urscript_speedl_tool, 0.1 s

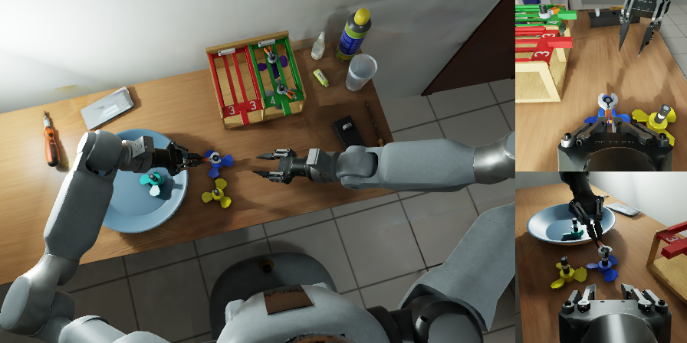R -1 1020 259, -80 58 19, 23 0 97, 40. L -155 1045 278, 70 70 14, 19 0 -98, 9. Camera 1109, 0 97 23, 100 0 0

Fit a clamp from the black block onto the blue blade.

speedl(in_tool([0.000, 0.000, 0.000, 0.00, 0.00, 0.00]), a=5) # right
rq_move(155) # right
speedl(in_tool([-0.011, 0.006, 0.010, 0.00, 0.00, 0.00]), a=5) # left
rq_move(255) # left
